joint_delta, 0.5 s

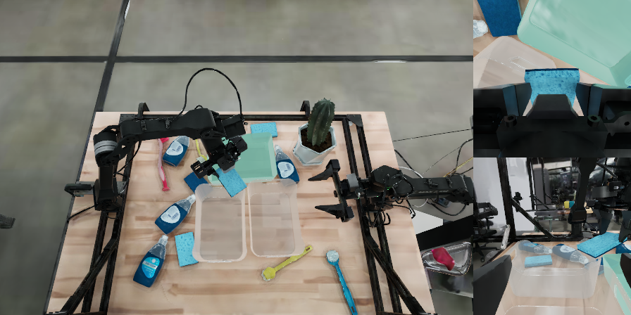R joints 2 5 1 5 -5 3, -23 -215 211, -11 99 3, 99 12 -4, 80. L joints 18 114 99 -69 16 72, 76 57 148, -24 -21 -95, 57 -82 4, 53. Camera -297 13 1043, 42 0 -91, 0 -100 0

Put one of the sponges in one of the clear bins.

L281515504452467620459
